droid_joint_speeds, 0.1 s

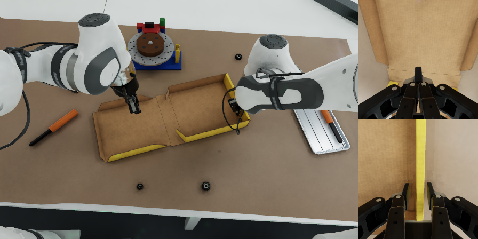R joints -6 10 24 -132 -7 142 5, 493 -233 25, 0 0 -100, 34 -94 0, 30. L joints -20 -4 -12 -134 -15 131 -130, 421 135 110, -7 -18 -98, 93 34 -13, 0. Camera -9 7 837, 49 -1 -87, 4 -100 4

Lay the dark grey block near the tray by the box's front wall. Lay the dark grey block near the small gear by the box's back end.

[0.01, -0.11, -0.01, 0.02, 0.06, -0.10, -0.06, 0.66, 0.07, -0.06, 0.11, -0.03, 0.04, -0.06, 0.19, 0.54]
